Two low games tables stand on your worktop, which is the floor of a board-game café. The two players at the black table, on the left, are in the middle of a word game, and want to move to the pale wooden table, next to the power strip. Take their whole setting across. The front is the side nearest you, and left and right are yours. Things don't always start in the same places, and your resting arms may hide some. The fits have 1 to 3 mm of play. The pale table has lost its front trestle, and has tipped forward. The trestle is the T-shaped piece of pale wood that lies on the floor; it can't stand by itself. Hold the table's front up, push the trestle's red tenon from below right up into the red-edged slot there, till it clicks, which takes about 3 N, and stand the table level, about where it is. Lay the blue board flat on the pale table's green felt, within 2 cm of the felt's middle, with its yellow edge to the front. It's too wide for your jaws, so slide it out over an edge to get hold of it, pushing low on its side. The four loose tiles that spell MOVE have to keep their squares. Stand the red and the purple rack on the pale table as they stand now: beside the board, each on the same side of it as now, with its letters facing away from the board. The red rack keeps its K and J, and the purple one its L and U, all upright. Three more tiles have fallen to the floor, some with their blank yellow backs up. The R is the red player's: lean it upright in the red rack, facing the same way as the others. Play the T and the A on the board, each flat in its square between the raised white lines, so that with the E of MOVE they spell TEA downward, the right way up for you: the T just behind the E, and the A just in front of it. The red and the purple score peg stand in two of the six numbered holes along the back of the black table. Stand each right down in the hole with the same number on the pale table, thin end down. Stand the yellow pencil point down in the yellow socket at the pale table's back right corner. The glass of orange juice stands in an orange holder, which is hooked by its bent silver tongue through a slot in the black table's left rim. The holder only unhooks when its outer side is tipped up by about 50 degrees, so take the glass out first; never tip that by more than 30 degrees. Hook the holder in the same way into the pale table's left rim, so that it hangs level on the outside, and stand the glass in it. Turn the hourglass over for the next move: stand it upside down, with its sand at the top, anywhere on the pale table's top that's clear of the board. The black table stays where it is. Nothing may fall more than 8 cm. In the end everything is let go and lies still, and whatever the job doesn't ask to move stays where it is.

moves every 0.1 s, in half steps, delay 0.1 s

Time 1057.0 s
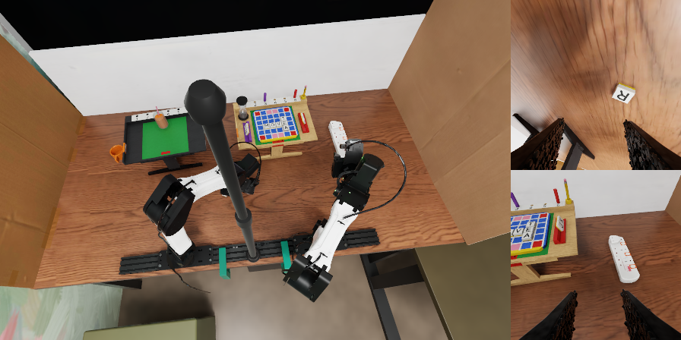C562 R575691370502542591600499498037 L472737362473590535475528407049

L496520504488520523500
L490526495488510515500
L494514497493504507500
L496506498495502506500
L496502500
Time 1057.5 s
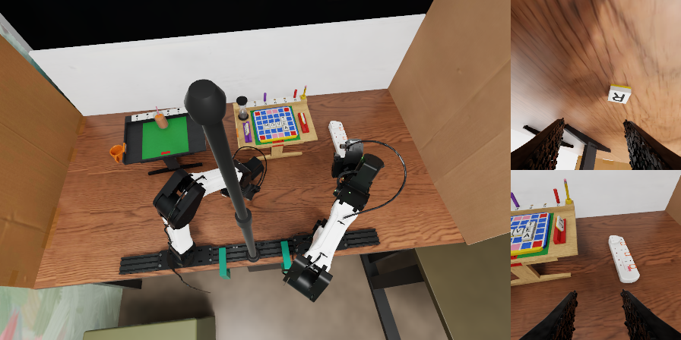C562 R575691370502542591600499498037 L471741362465588532461517410049

hold
hold
hold
hold
L492518495496498504500
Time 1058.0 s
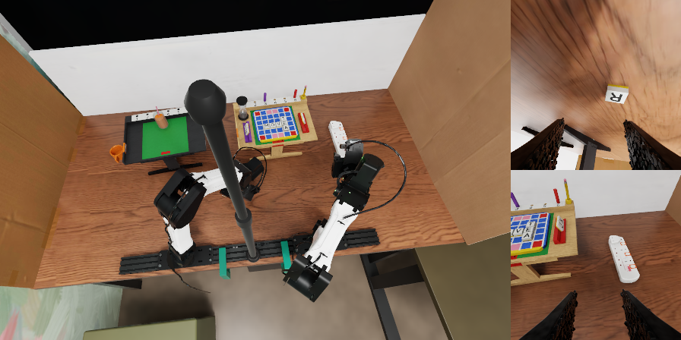C562 R575691370502542591600499498037 L470742361464588531460515410049

L487534489491496509500
L481544484489496511500
L482546482489494511500
L481538484491494509500
L483536484491496509500
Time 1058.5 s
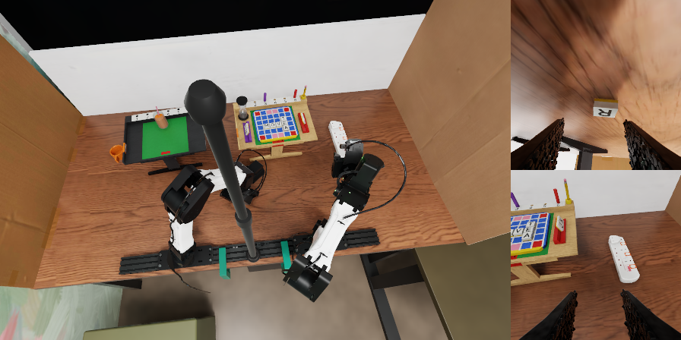C562 R575691370502542591600499498037 L468748359458588525460506409049

L487522489495496506500
L489514491
L493506493
L492506495
L494504495
L494506495
L494504495
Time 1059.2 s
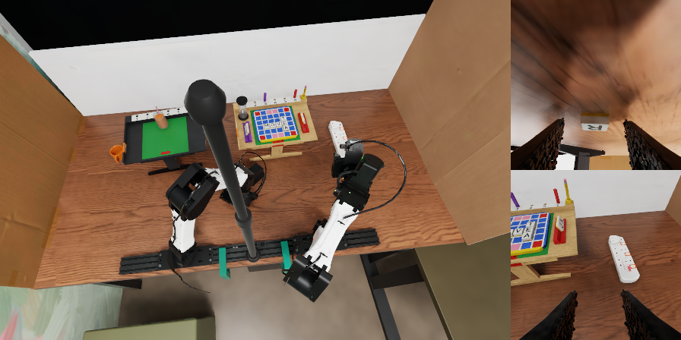C562 R575691370502542591600499498037 L467751358455587521460502408049

L496504496
L494504495
L496504496
L497504494
L499504494
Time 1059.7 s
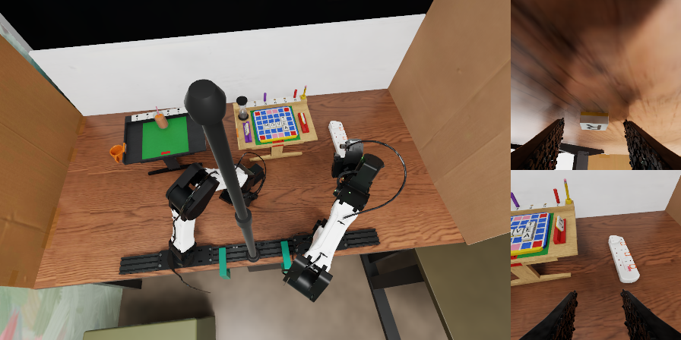C562 R575691370502542591600499498037 L467751358454586522461503408049

L499504494
L499504494
L499504494
L499504494
L499504494
L499504494
L497504494
L499504494
L499504494
L499504494
L499504494
L499504494
R483482508501496510500 L498504496496498500460
R468462515500490520500 L498502496496500500460
R454456521492490541500 L511480509505500490482
R439450528486486559500 L520460518514500483489
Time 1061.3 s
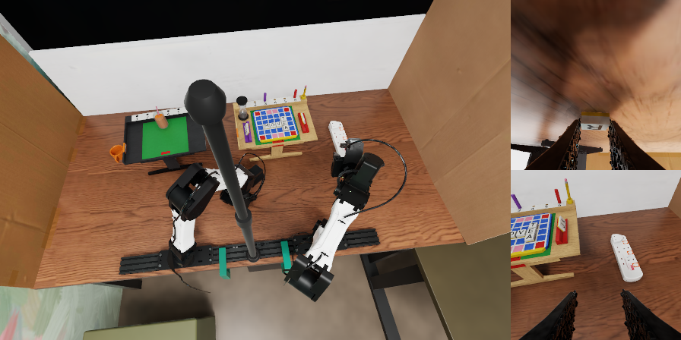C562 R574691370499544590600505499037 L465751357453586521460501408021

R427452531479488574500 L534442525525492470489
R419454530474488582500 L541424534536484461489
R415450528467492585500 L548432539545468452490
R415448526463494585500 L550448539548456444490
R415446526460496582500 L551456535546448440490
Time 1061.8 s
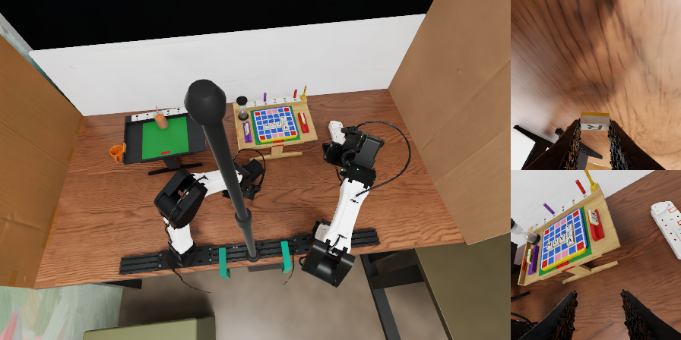C562 R562687376473556578587549496037 L472744362470589535472526408021

R415448524458498582500 L549454533545444436490
R413450521452500580500 L551444533543444430490
R414446518448500577500 L553438531539444428490
R414446518442502573500 L554432527536446425490
R416448516441502570500 L554430527534448421490
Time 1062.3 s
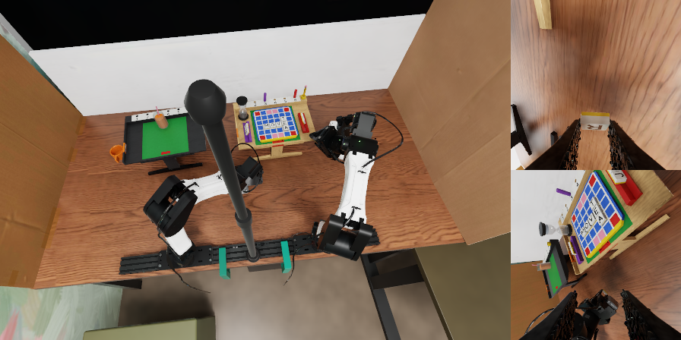C562 R549683380445560558554578469037 L482738370492584554521554419021

R418450516437504566500 L550424523528450418490
R420452516433506564500 L546418519524452416490
R421458522426508561500 L548412519523456412490
R425464525420508558500 L548410519521458410490
R427466523422508553500 L548412519515462409490
